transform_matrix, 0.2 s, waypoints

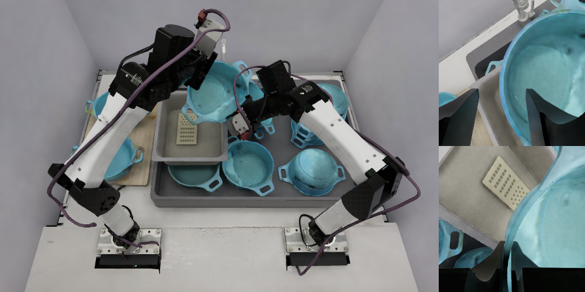R 288 -20 301, 3 79 -62, 61 47 64, 6. L 359 84 439, 85 -31 -43, -46 -83 -31, 47. Camera -190 30 975, 50 -2 -87, -1 -100 2
right matrix: -0.793 0.609 0.031 0.288 0.394 0.473 0.788 -0.020 0.465 0.637 -0.615 0.301; gripper: 0.006
left matrix: 0.264 -0.464 0.846 0.359 -0.463 -0.830 -0.311 0.084 0.846 -0.310 -0.434 0.439; gripper: 0.047

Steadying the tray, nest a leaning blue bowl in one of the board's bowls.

right matrix: -0.793 0.609 0.021 0.287 0.383 0.472 0.794 -0.018 0.474 0.638 -0.608 0.302; gripper: 0.000
left matrix: 0.256 -0.460 0.850 0.359 -0.466 -0.829 -0.308 0.086 0.847 -0.318 -0.427 0.441; gripper: 0.046
